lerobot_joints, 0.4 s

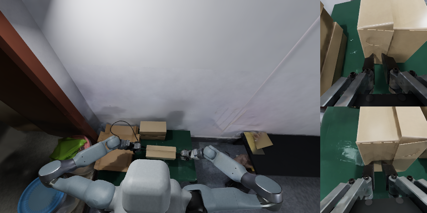R joints -86 -13 23 117 45 13 -40, 320 -181 129, 11 75 -65, 98 0 17, 14. L joints -10 -14 63 -118 -42 10 39, 366 77 137, 12 -75 -65, -98 0 -18, 13. Camera -42 -33 1224, 63 0 -77, 3 -100 2
{"right_j1.pos": -86.2, "right_j2.pos": -12.7, "right_j3.pos": 23.2, "right_j4.pos": 117.1, "right_j5.pos": 44.7, "right_j6.pos": 13.4, "right_j7.pos": -39.7, "right_grip.pos": 14, "left_j1.pos": -10.4, "left_j2.pos": -14.5, "left_j3.pos": 62.7, "left_j4.pos": -118.2, "left_j5.pos": -41.6, "left_j6.pos": 9.8, "left_j7.pos": 39.0, "left_grip.pos": 13}

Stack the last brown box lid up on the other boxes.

{"right_j1.pos": -68.4, "right_j2.pos": -18.1, "right_j3.pos": 6.9, "right_j4.pos": 124.9, "right_j5.pos": 36.4, "right_j6.pos": 20.5, "right_j7.pos": -22.6, "right_grip.pos": 14, "left_j1.pos": -12.6, "left_j2.pos": -6.4, "left_j3.pos": 59.7, "left_j4.pos": -126.0, "left_j5.pos": -33.8, "left_j6.pos": 3.9, "left_j7.pos": 33.1, "left_grip.pos": 14}
